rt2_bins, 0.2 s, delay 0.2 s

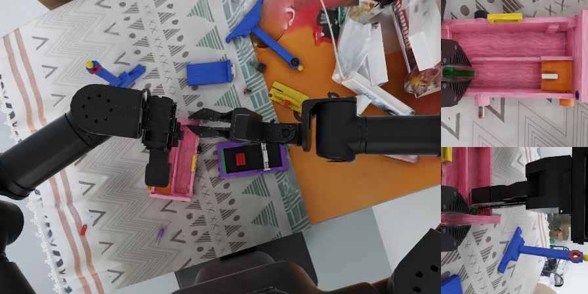R 345 -16 63, 36 79 -50, 91 -42 0, 15. L 338 55 37, 2 0 -100, 42 91 1, 16. Camera 271 -55 808, -1 -1 -100, -31 -95 1

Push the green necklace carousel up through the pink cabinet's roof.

0 128 128 128 128 128 128 255 127 128 152 128 128 128 215
